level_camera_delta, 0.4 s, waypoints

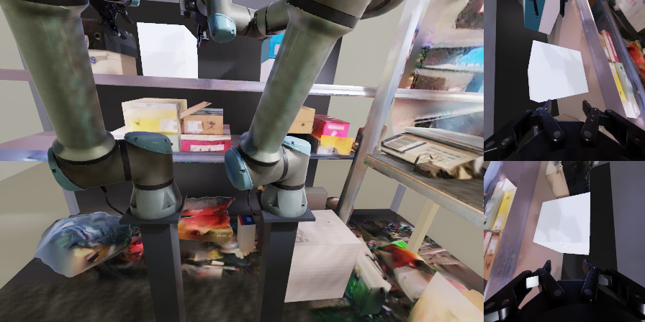R -185 -167 947, -37 35 86, -15 -93 32, 72. L -458 -169 917, 20 52 83, -14 85 -51, 72. Camera -2, 2 36 93, 100 -5 0

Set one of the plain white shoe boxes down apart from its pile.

R485503500499503506499 L493503500499498494501
